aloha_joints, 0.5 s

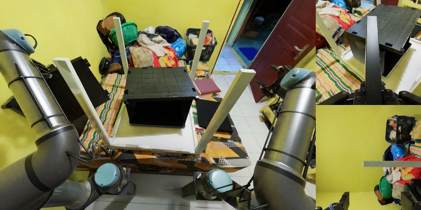R joints -122 -76 -84 -200 220 -269, 410 -474 627, 95 31 1, 1 0 -100, 88. L joints 130 -92 62 -64 -128 -91, 354 567 599, 46 -43 -78, -75 -66 -8, 25. Camera -117 41 974, 64 1 -77, 5 -100 2
[2.276, -1.612, 1.076, -1.124, -2.242, -1.584, 0.29, -2.128, -1.326, -1.459, -3.487, 3.842, -4.701, 1.00]

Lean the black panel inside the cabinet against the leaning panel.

[2.380, -1.647, 1.175, -1.201, -2.324, -1.714, 0.00, -2.128, -1.326, -1.459, -3.487, 3.842, -4.701, 1.00]
